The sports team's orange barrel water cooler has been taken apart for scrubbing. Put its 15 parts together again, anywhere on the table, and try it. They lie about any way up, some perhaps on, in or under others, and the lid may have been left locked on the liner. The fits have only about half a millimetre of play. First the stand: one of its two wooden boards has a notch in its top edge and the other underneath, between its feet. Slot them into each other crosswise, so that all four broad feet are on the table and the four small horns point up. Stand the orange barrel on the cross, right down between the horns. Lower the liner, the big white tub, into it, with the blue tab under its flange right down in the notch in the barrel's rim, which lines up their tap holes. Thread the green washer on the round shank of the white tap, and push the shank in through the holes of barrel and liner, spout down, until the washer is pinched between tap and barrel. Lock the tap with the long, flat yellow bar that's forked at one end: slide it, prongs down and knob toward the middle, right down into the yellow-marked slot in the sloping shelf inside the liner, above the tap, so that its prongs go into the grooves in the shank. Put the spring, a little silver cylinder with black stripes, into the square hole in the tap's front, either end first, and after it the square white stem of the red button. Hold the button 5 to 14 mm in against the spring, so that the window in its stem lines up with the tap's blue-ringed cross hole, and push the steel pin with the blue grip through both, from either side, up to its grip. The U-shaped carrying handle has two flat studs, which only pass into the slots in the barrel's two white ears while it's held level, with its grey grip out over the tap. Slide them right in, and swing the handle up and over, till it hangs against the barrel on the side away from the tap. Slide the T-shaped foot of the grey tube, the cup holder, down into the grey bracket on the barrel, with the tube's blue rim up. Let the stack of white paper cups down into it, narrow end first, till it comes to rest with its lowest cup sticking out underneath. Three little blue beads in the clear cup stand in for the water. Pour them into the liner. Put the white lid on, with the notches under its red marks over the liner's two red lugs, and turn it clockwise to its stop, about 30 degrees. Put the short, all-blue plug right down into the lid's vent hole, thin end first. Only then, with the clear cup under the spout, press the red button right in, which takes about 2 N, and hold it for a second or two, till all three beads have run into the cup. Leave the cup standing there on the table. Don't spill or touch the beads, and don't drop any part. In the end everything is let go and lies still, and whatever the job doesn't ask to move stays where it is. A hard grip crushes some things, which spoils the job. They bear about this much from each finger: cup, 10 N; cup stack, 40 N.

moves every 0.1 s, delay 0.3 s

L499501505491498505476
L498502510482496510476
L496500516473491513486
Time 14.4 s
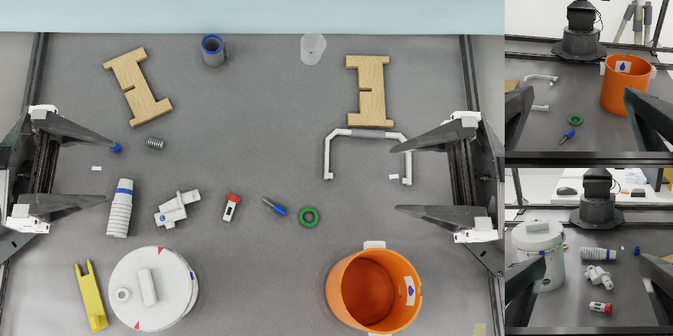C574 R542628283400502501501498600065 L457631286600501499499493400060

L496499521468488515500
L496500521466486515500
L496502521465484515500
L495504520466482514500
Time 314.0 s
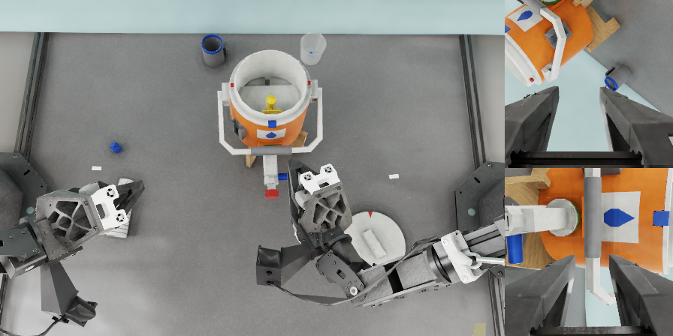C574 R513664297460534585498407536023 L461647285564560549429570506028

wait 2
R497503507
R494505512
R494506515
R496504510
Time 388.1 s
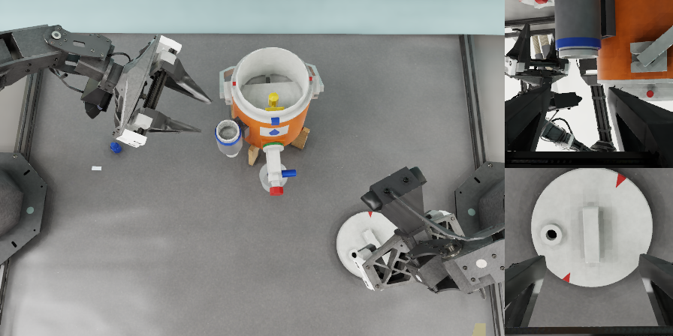C574 R553684271489596524588498547065 L483651312583551476531494595041

R499504499
R499504499
R500503499
hold
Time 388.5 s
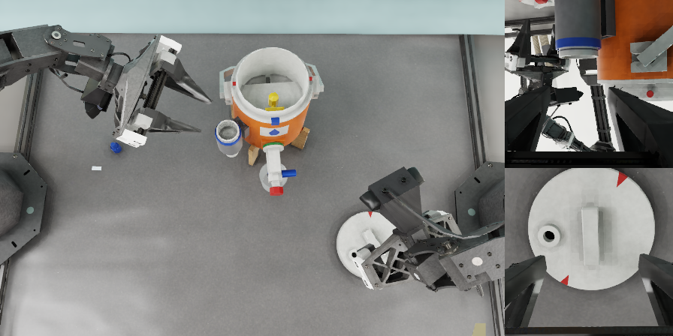C574 R553685271489597524588498548065 L483651312583551476531494595041

hold
hold
hold
R499504501500500500468
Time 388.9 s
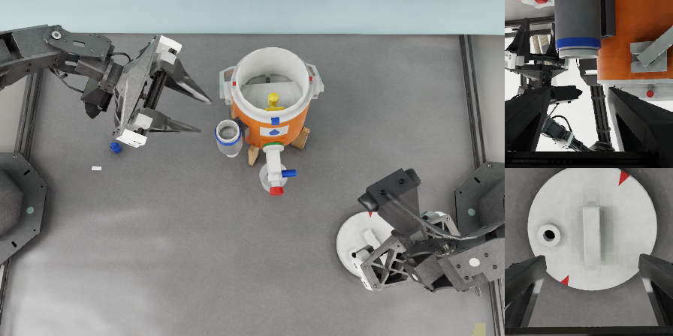C574 R553686271489597523588498548065 L483651312583551476531494595041

R499508502500500500468
R499510503501499501480
R499512503
R498513503
R497514503
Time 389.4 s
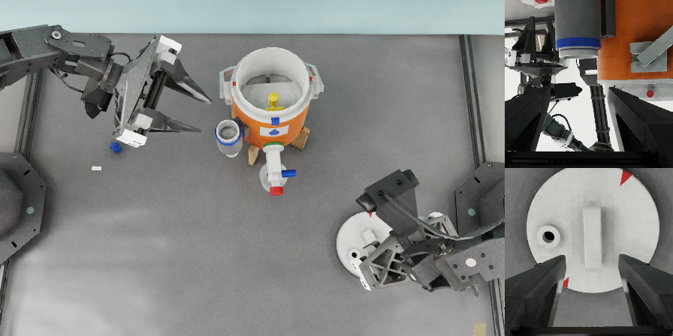C574 R553688271489597523587498549033 L483651312583551476531494595041

R497514504
R498515505
R498512504
R499509503
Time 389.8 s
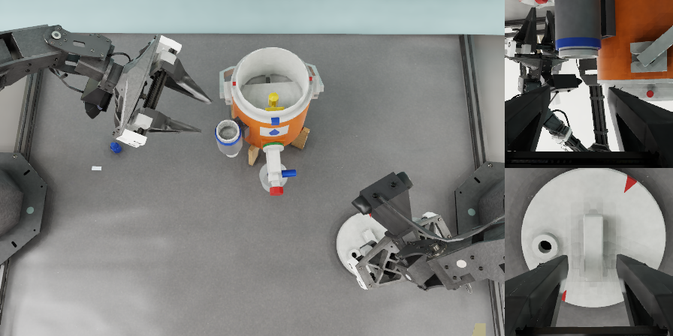C574 R552693272489596524587498550033 L483651312583551476531494595041

R500505502
hold
hold
hold
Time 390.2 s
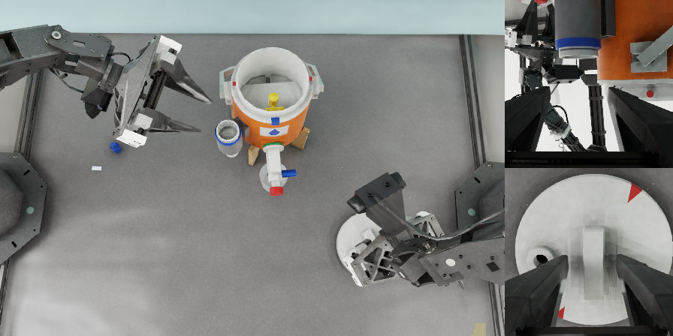C574 R552696273489596524587498550033 L483651312583551476531494595041

hold
hold
hold
R500500500500500500468
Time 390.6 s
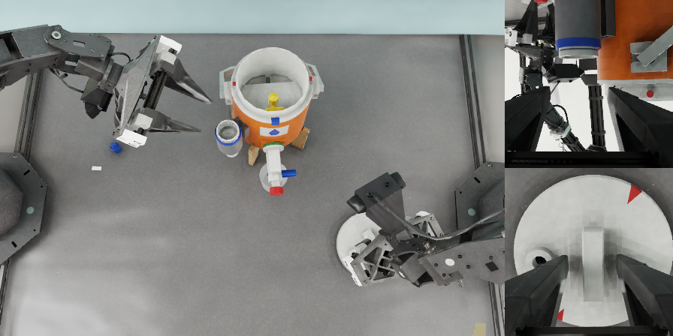C574 R552696273489596524587498549033 L483651312583551476531494595041

R500500500500500500468
R499499500500500500482
R500500500500500500488
R500500500500500500488
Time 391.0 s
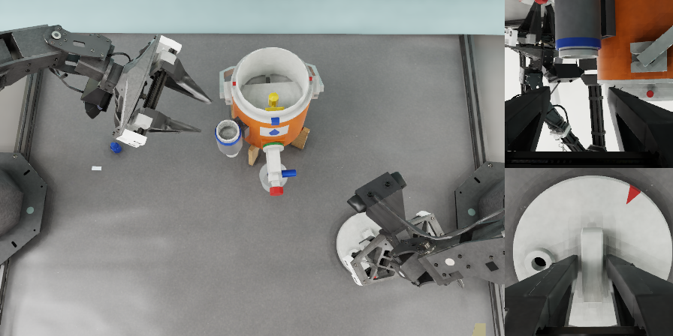C574 R552696273489596524587498549013 L483651312583551476531494595041

R500500500500500500488
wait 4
R499483501500498500490 L499501499507508501522
R497466502500496500490 L499501498515515503522
R490448507499489501490 L500500498523523503512
R484438511499482502490 L500501498528528504500
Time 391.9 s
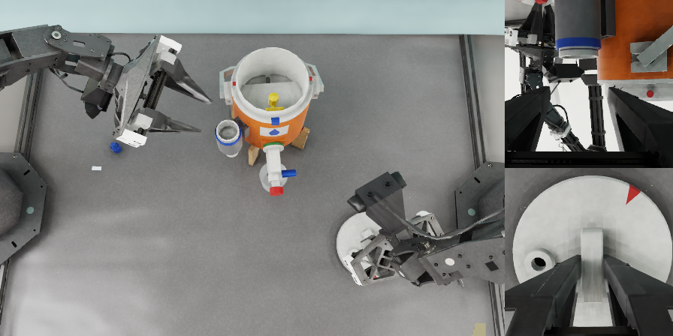C574 R552694274489596524586497551013 L483652312581553474536490593055

R480436517499480502490 L500502497530531504500
R478437518498479502490 L500502498531531504500
R476441521498479502490 L500501498530532503500
R476442521499479503490 L500501498529533503500
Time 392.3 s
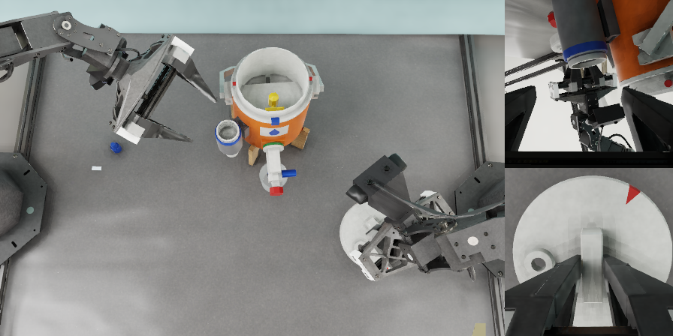C574 R549677277486597522574496567013 L482652311570564469561468573062

R474446523499479503490 L500500499529534503500
R474449523499479503490 L500501499528535503500
R473452523499479503490 L500500499527535502500
R473456525499479503490 L500500499527535502500
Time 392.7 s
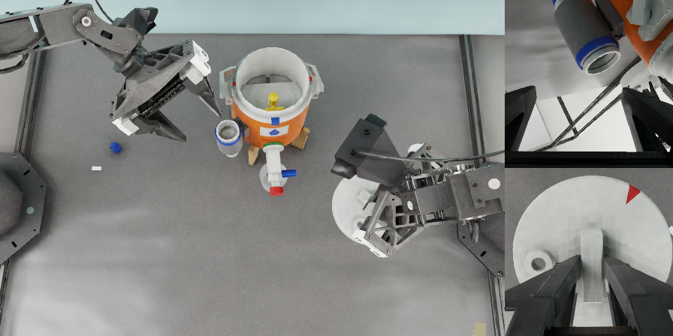C574 R541657286481597515549496587013 L482654309552580470585452521062

R472460525499478503490 L500500499526536502500
R472463526499478503490 L501500499526536502500
R471468527499478502490 L501500500525536503500
R471470527499478502490 L501499501525536503500
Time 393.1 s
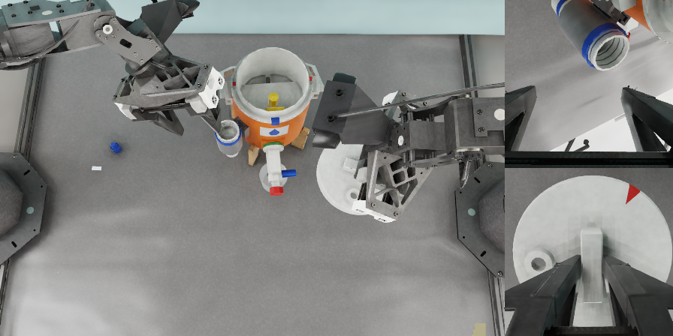C574 R534646294478597510526496597013 L481655308539589476585455474062

R471474527499478503490 L501498501524537503500
R471477527499478503490 L502498501523537503500
R471481528499479503490 L502498501523537503500
R471484528499478503490 L502498501523537503500
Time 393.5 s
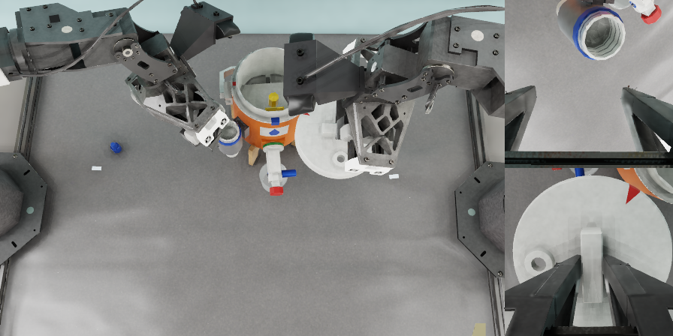C574 R524637305477597501493497600013 L481656307525596489559476423062

R471487528499478503490 L502497501523537504500
R470489528499478503490 L502496501523537504500
R470495528499477503490 L502497501523537505500
R470500528499477503490 L502497501523537505500
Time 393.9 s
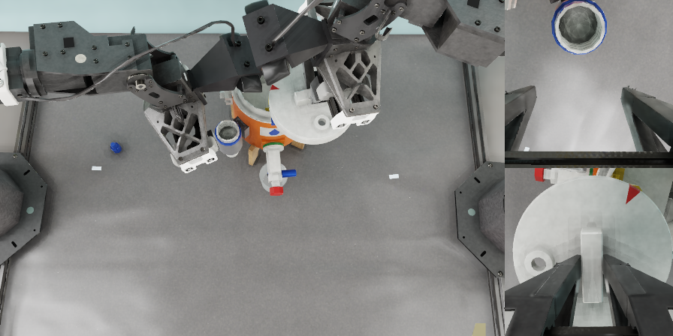C574 R516635314478597495469498595013 L481656306519598503523498403062

R479508518499485504490 L501499500522536506500
R487516508500493504490 L501499501523536507500
R492507501500497504490 L500499501523536507500
R495501497499498503490 L501499500523536507500
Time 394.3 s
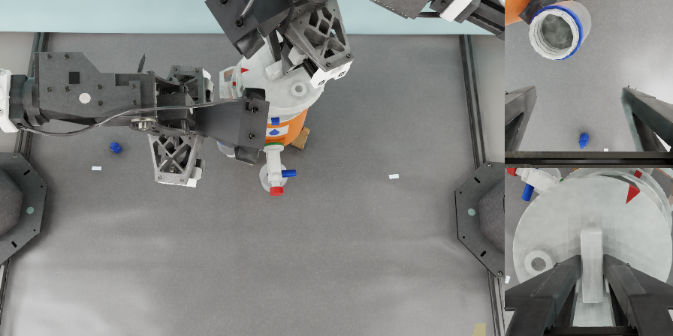C574 R508638324481597488446500584013 L481656305518596520475525406062

R497495496499498503490 L501498500523536508500
R497494496499499503490 L501495500524536507500
R497493497500499503490 L500494500525535507500
R498494497 L501493499525535507500
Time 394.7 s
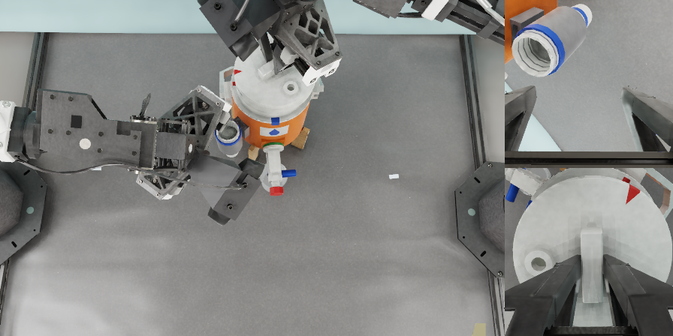C574 R507642325481597488444499583013 L482658305520591537434541437062

R498493497 L501494500525534508500
R499494497 L501494500526534508500
R499494498 L501494500527534508500
R500495499 L501494499527534509500
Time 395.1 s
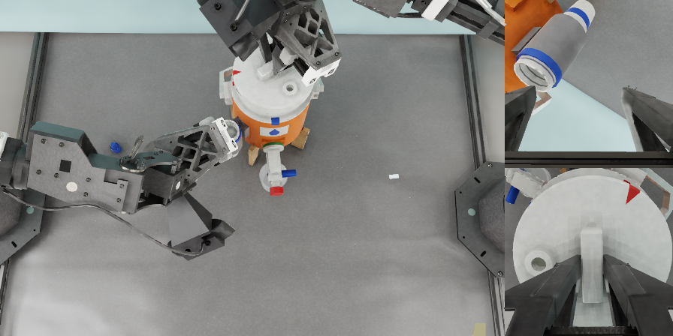C574 R506642325480597487444499583013 L482659304532579553410542491062

R500495499 L502493498528533509500
R500496499 L502494498529532508500
R500498499 L502494498529530507500
L502495498528529507500
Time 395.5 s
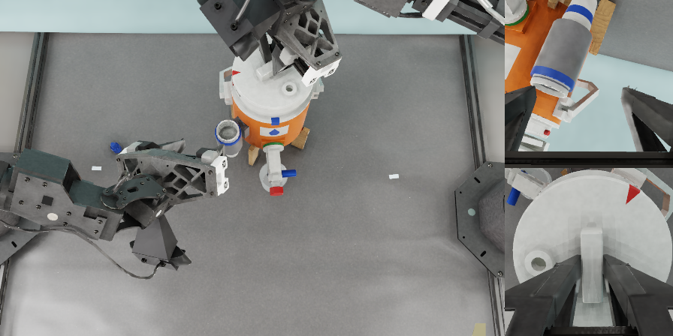C574 R506641325479597487444499583013 L482658303546565561412525540062

L505498502522522506500
L509501507517516504500
L507500507510509501500
L503501506505504501500
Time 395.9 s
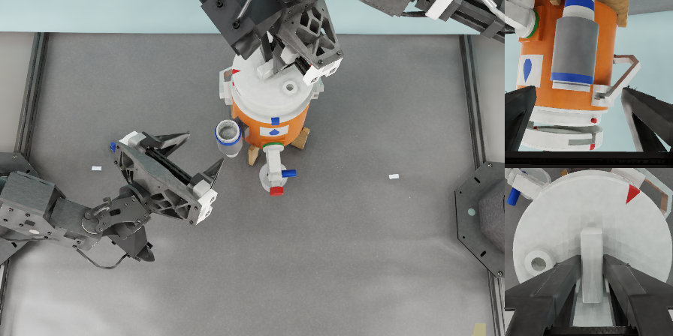C574 R506640325478597487444498583013 L483659302559553561426504568062

L500501504503501501500
L500500504
L499501504
L499500503
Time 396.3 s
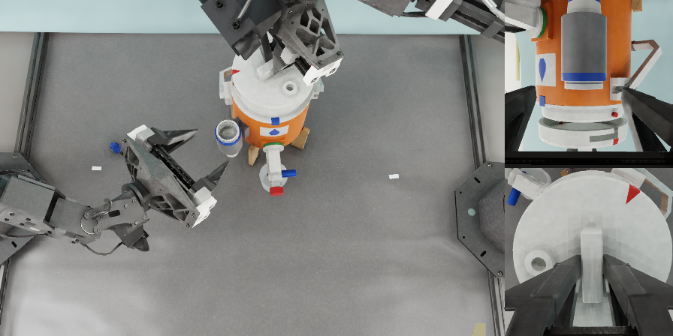C574 R506640325478597487444498583013 L485659303563549560432498573062

L499501503
L499501503
hold
hold
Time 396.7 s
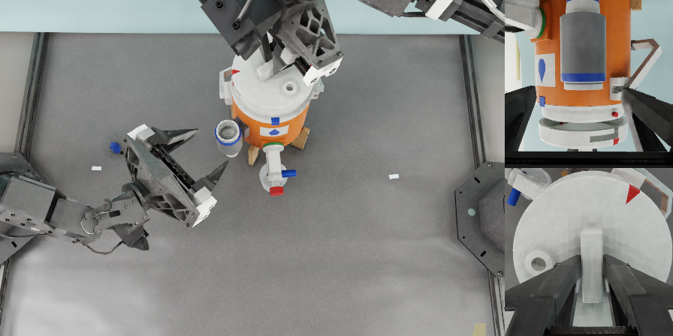C574 R506640325478597487444498583013 L485659303563548561432497573062

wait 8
R500503500
R499505499501501499490
R499506499
R500505498
R500504498
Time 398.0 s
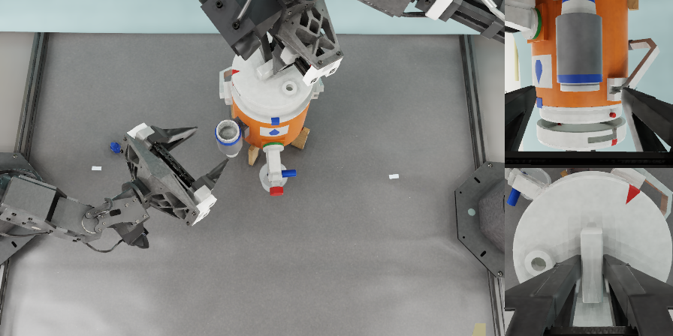C574 R506641325478597488444498583013 L485659304563548561432496573062

R501503500
R501503500
R500503499
hold
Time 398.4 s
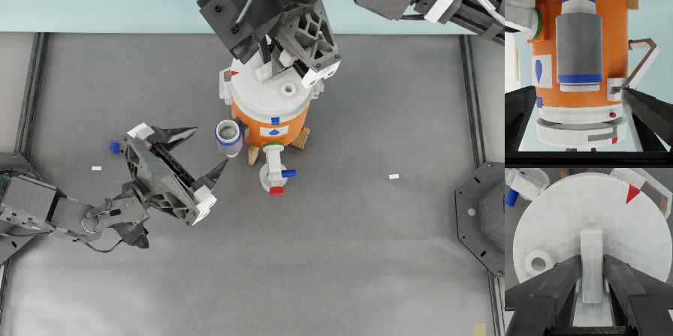C574 R506641324479597488444498583013 L485659304563548561432496573062

hold
hold
hold
hold
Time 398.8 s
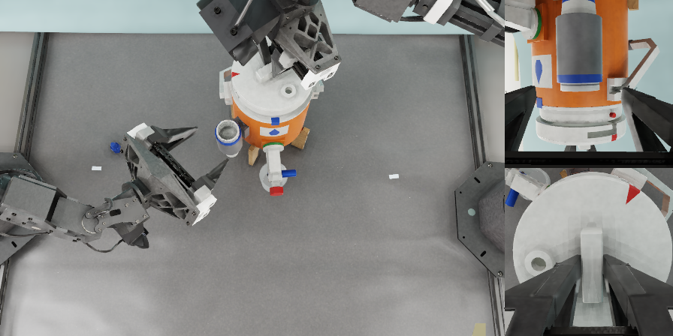C574 R506642324479597488444498583013 L485659304563548561432496573062

hold
R500503501 L506504505
R500504501 L510507510
R501504501 L510506510
R500505501 L511504509
R501506501 L511503507
R500505501 L511502507
R501504501 L510501506
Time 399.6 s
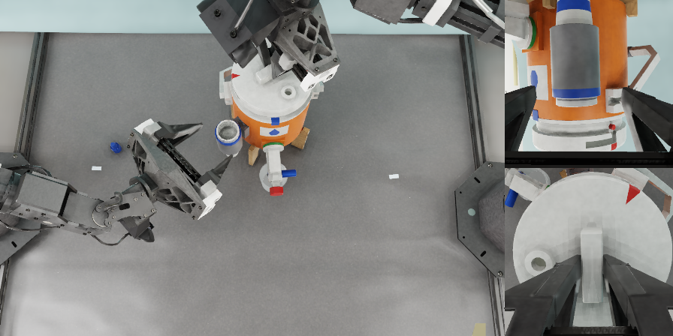C574 R506643324479597488444498583013 L487662307562549561432495573062

R501502502 L508499504
R501503502 L507499504
R501503501 L508499504
R501504501 L509501505
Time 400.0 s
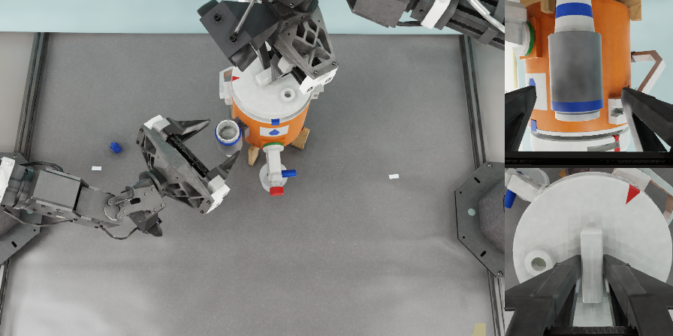C574 R506645324479597488445498583013 L489664309562549561432495573062

R500502501 L507500505
L506498503
L505497500
L504496500
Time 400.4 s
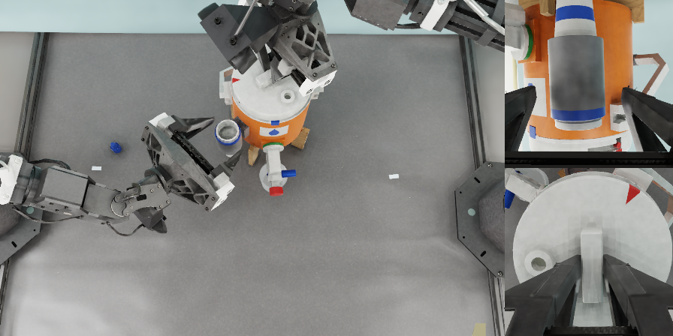C574 R506646324479597489445498583013 L491665310562549561432495573062

L503496500
L503496500
L502497500
L502497500
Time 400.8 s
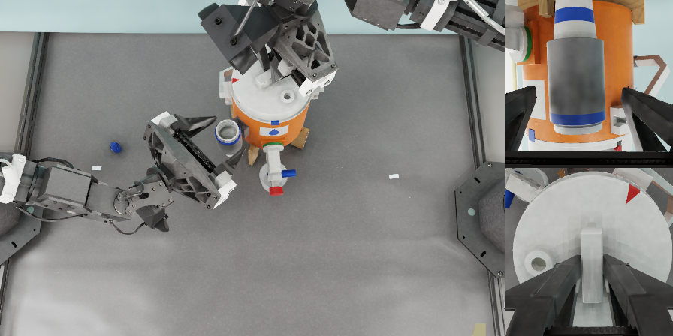C574 R506646324479597489445498583013 L491665311563549561432495573062

hold
hold
hold
hold
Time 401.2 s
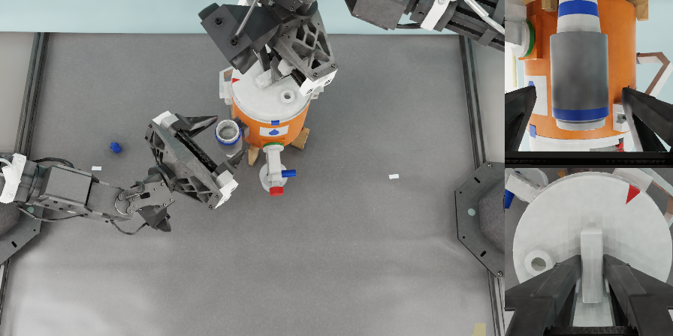C574 R506646324479597488444498583013 L492664310563548561432496573062

hold
hold
L500500500500501500473
L500500500500501500473
L500500501500500500485
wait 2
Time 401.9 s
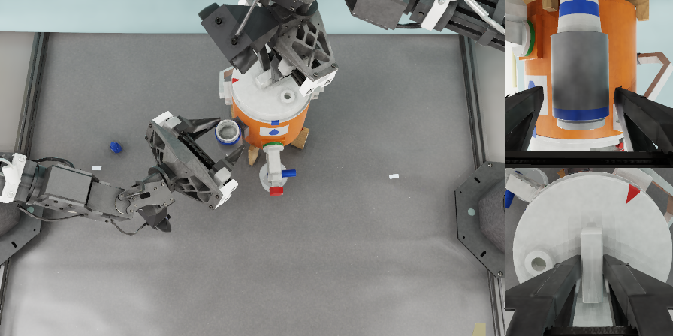C574 R506646324479597488444498583013 L492664310563548561432496573040

hold
R500500501500507500490 L499500500500500500506
R500500501500514500490
R499501501500519500490
R499500501501520500490
R499499501501519500490
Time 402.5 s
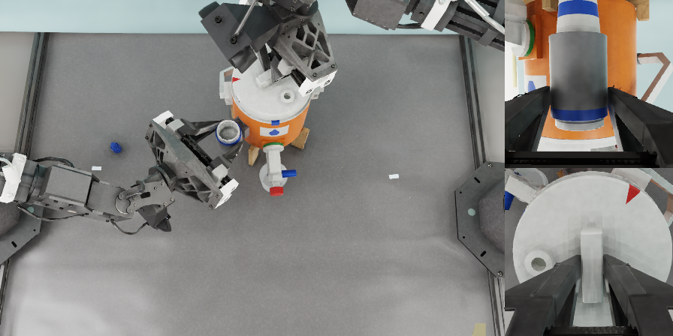C574 R506647325479597489451499587013 L492664311563548561432496573040

R499499501501519501490
R499499501501519501490
R499500501501519500490
R499500501501518500490
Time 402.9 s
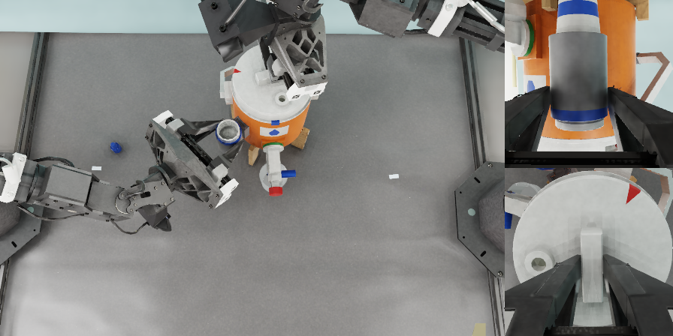C574 R506647325477597495474499596013 L492664311563548561432496573040

R499499501501517500490
R499500501501511500490
R499500501501505500490
R499500501501503500490
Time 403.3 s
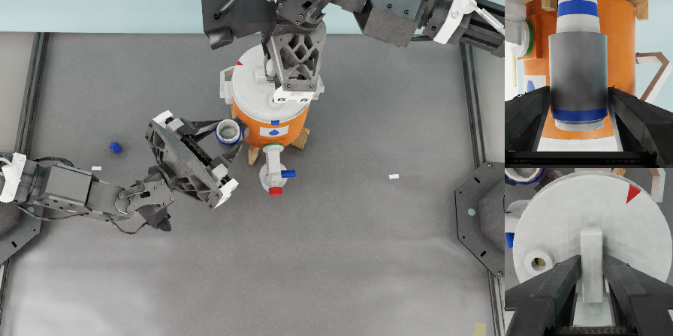C574 R506647326476597501496499600013 L492664311563548561432496573040

R499499502
R499499502
R499499502
hold
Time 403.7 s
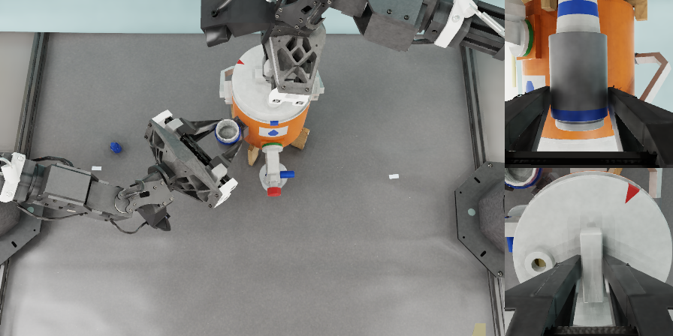C574 R506647325477597502499498600013 L492664311563548561432496573040

hold
hold
hold
R500500501500501501514 L501500500500501500514
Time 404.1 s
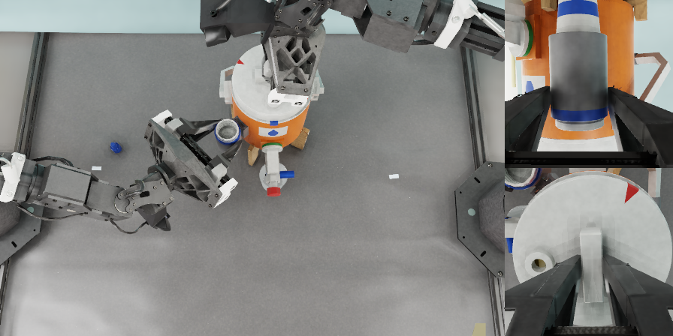C574 R506647325477597503500497600013 L492664311563548561432496573040

R500500501500500501508 L501500500500501500512
L501501500500500500507
hold
hold
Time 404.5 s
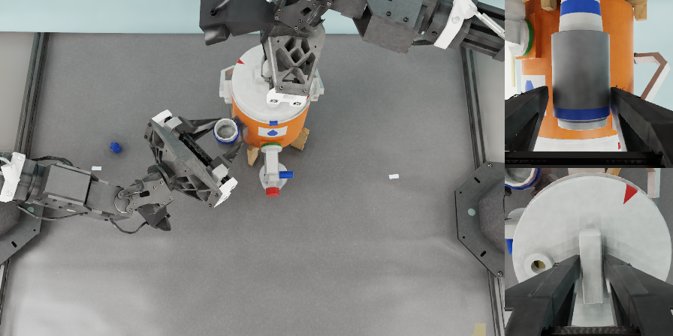C574 R505647326476597503502497600022 L492664311563548560432497574051

R502499499
hold
hold
hold
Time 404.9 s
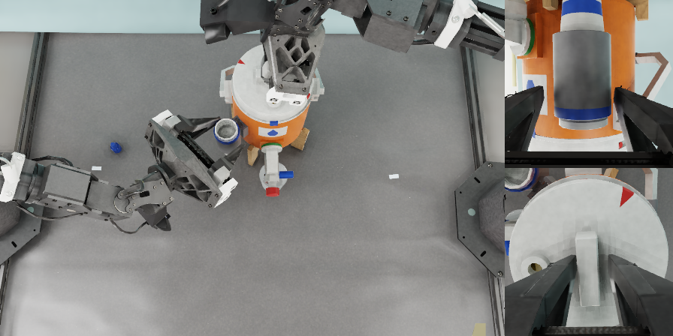C574 R506647326476597503501497600021 L492664311563548561432497573051

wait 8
R502490500 L492494492
R505480500 L484488484
R506472500 L471489481499497500500
R505467501 L462496483497492501500
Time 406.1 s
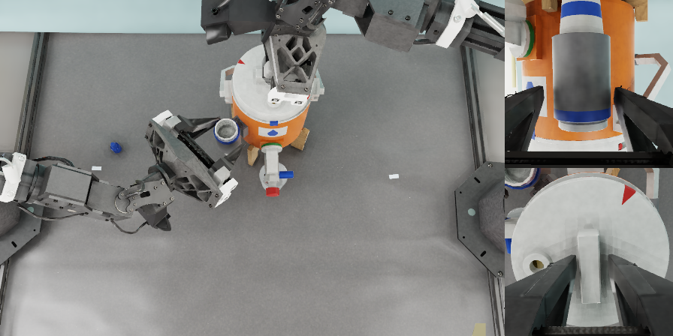C574 R506646326477597502501498600021 L491664311563548561431497573051

R502477501 L455509491495486503500
R500488502 L452519498494482503500
R498495501 L450524502493479503500
R498495501 L449526503493478504500
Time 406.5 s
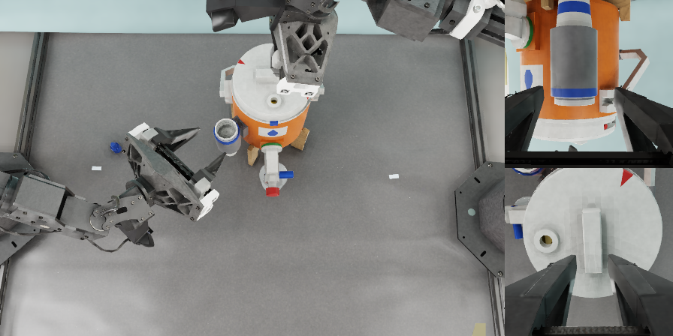C574 R509638325477597502501498600021 L481662305557551565425499567051

R498496502 L449526503493478504500
R498497501 L448527503493479504500
L448527503493479504500
L448527503493479504500
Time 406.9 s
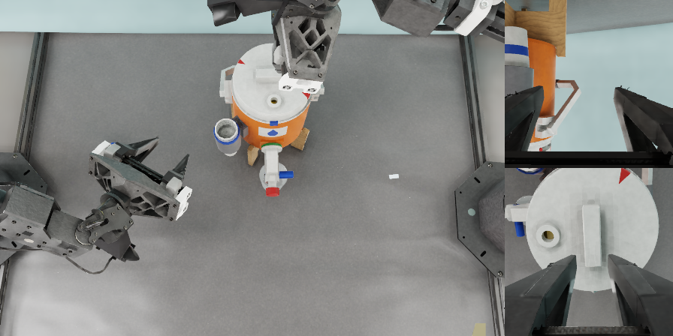C574 R508636325476597503501497600021 L462672306534560573409502541051

L448526503493479505500
L448527503493479505500
L458526507494483504500
L468526512496488503500
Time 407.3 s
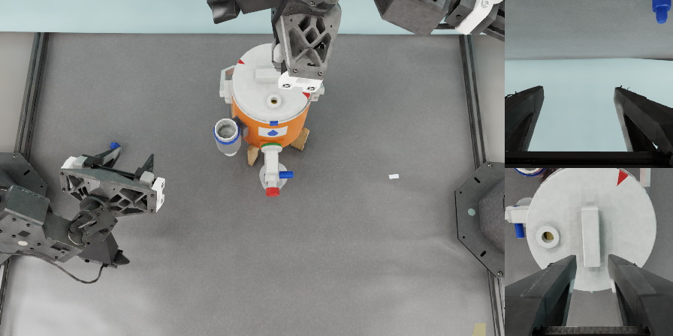C574 R508636326476597503501497600021 L448680307515566573402502519051

L480518510498493503500
L487510506499497503500
L492505503
L492504503
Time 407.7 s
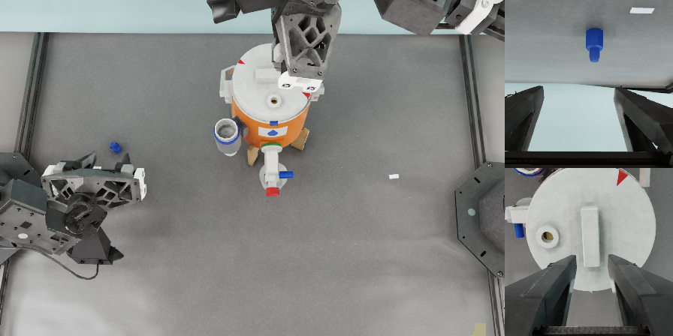C574 R508636326476597503501497600021 L438687309502571570400501503051

L493503502
L493503502
L495502501
L496502502
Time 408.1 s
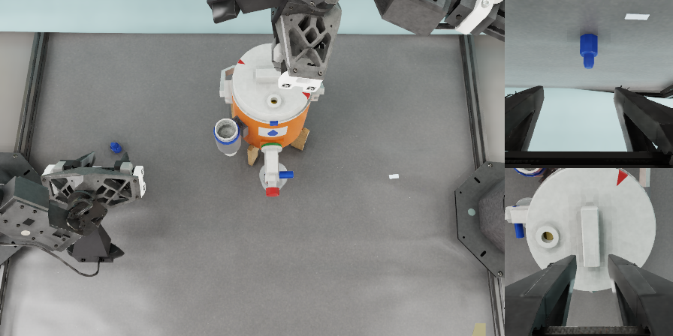C574 R508636326476597503501497600021 L437688309502571570400500502051

L498501501
hold
hold
hold
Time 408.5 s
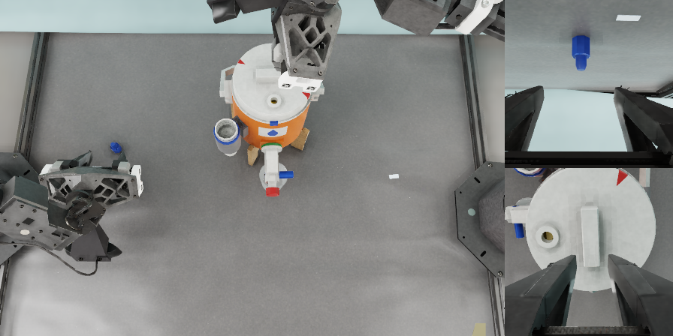C574 R508636326476597503501497600021 L436688310500571570400499502051

L500505504501499500477
L500509508501497500477
L500512512501497500487
L500513513500497500500
